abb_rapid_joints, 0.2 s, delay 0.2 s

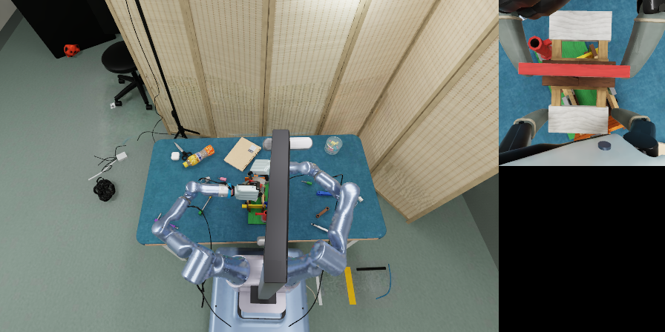R joints 66 -78 50 -65 142 31 124, 442 8 203, -28 8 -96, 40 91 -4, 70, tips -5 53 135, -4 141 143, -12 86 85, -30 86 81, -49 91 78. L joints -35 -91 -75 -79 38 -61 164, 395 26 248, 77 -37 -53, -43 -90 1, 65, tips -8 55 136, -8 139 145, 5 86 85, 23 87 81, 41 93 78. Camera -154 43 1403, 49 1 -87, -1 -100 -1
T_ROB_R: MoveAbsJ [65.7,-78.2,50.5,-64.9,141.8,31.3,123.8], vmax, fine, tool0;
T_ROB_R: g_MoveTo 69.8;
T_ROB_R: Set_thumb [-5.1,52.6,135.1];
T_ROB_R: Set_index [-4.4,140.6,143.4];
T_ROB_R: Set_middle [-12.2,85.8,85.3];
T_ROB_R: Set_ring [-30.0,85.6,80.6];
T_ROB_R: Set_little [-49.2,90.8,78.0];
T_ROB_L: MoveAbsJ [-34.8,-91.5,-74.8,-79.1,37.8,-61.2,163.9], vmax, fine, tool0;
T_ROB_L: g_MoveTo 65.2;
T_ROB_L: Set_thumb [-8.1,54.5,136.1];
T_ROB_L: Set_index [-7.5,138.7,144.6];
T_ROB_L: Set_middle [4.6,85.7,85.4];
T_ROB_L: Set_ring [22.6,86.9,81.1];
T_ROB_L: Set_little [41.1,93.4,78.4];

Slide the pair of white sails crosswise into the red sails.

T_ROB_R: MoveAbsJ [67.3,-75.9,51.4,-63.5,142.6,33.9,125.1], vmax, fine, tool0;
T_ROB_R: g_MoveTo 76.3;
T_ROB_R: Set_index [-4.4,140.3,143.4];
T_ROB_R: Set_ring [-30.1,85.5,80.8];
T_ROB_R: Set_little [-49.1,90.8,77.9];
T_ROB_L: MoveAbsJ [-35.0,-91.5,-74.8,-79.4,37.2,-61.4,164.1], vmax, fine, tool0;
T_ROB_L: g_MoveTo 21.0;
T_ROB_L: Set_thumb [-8.2,53.7,136.1];
T_ROB_L: Set_index [-7.5,138.5,144.6];
T_ROB_L: Set_middle [4.7,85.7,85.5];
